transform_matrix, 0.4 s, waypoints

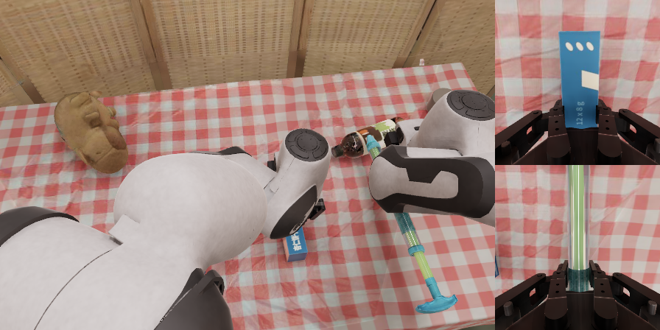R 439 -343 118, 0 0 -100, 0 -100 0, 26. L 452 -123 41, 0 -2 -100, 1 -100 2, 34. Camera 131 19 891, 49 -7 -87, -13 -99 0
right matrix: 1.000 0.004 -0.005 0.439 0.004 -1.000 0.001 -0.343 -0.005 -0.001 -1.000 0.118; gripper: 0.026
left matrix: 1.000 0.008 -0.003 0.452 0.008 -1.000 -0.017 -0.123 -0.003 0.017 -1.000 0.041; gripper: 0.034

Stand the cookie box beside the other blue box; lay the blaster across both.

right matrix: 1.000 0.004 -0.004 0.440 0.004 -1.000 0.001 -0.343 -0.004 -0.001 -1.000 0.118; gripper: 0.000
left matrix: 1.000 0.013 0.005 0.453 0.013 -1.000 -0.007 -0.124 0.004 0.007 -1.000 0.040; gripper: 0.000
